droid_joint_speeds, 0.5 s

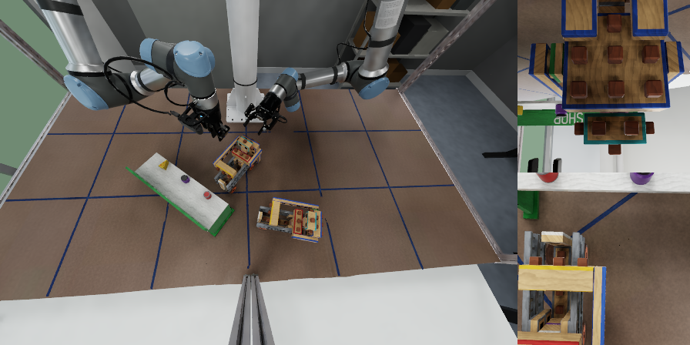R joints 39 -45 112 -119 116 94, 439 -122 269, 0 1 -100, -57 -82 0, 31. L joints -10 -115 -102 -162 -48 -202, 402 23 266, 76 -59 -26, 62 79 0, 72. Camera 857 1 809, -41 7 -91, 6 100 5

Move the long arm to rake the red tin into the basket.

[-0.01, 0.03, -0.03, 0.00, -0.01, 0.05, 0.64, 0.01, 0.01, -0.04, 0.02, 0.01, 0.00, 0.17]
